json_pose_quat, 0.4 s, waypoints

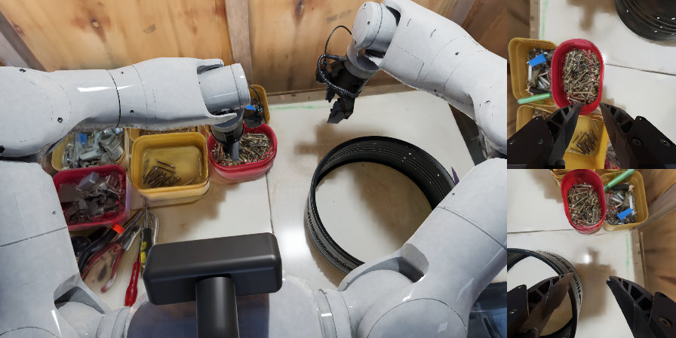R 491 -272 214, 5 20 -98, 99 -12 3, 62. L 434 -16 167, 13 -4 -99, -98 -16 -13, 30. Camera -8 -31 888, 46 -4 -89, -9 -100 0
{"right": {"position": [0.491, -0.272, 0.214], "rotation": [0.059, -0.743, -0.661, -0.088], "gripper": 0.062}, "left": {"position": [0.434, -0.016, 0.167], "rotation": [0.028, -0.759, 0.647, -0.064], "gripper": 0.030}}

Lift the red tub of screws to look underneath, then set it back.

{"right": {"position": [0.492, -0.253, 0.205], "rotation": [0.058, -0.725, -0.683, -0.068], "gripper": 0.061}, "left": {"position": [0.435, -0.027, 0.160], "rotation": [0.045, -0.746, 0.664, -0.041], "gripper": 0.024}}
